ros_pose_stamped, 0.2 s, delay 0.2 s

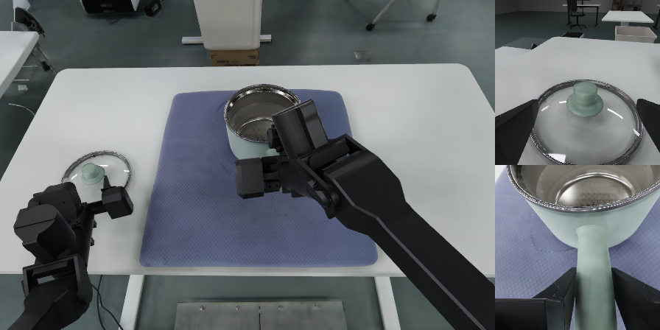R 413 -21 119, 59 25 -76, 23 -96 -14, 25. L 406 369 66, 93 27 -24, 28 -96 0, 86. Camera 88 17 612, 56 3 -83, 2 -100 -3
right_pose: {position: {x: 0.4131, y: -0.0208, z: 0.1191}, orientation: {x: -0.935, y: -0.088, z: -0.327, w: 0.105}}
right_gripper: {position: 0.0252}
left_pose: {position: {x: 0.4060, y: 0.3694, z: 0.0664}, orientation: {x: -0.781, y: -0.112, z: -0.608, w: 0.089}}
left_gripper: {position: 0.0860}

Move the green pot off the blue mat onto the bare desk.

right_pose: {position: {x: 0.3603, y: -0.0732, z: 0.1173}, orientation: {x: -0.931, y: -0.213, z: -0.263, w: 0.135}}
right_gripper: {position: 0.0000}
left_pose: {position: {x: 0.4061, y: 0.3694, z: 0.0666}, orientation: {x: -0.781, y: -0.112, z: -0.608, w: 0.088}}
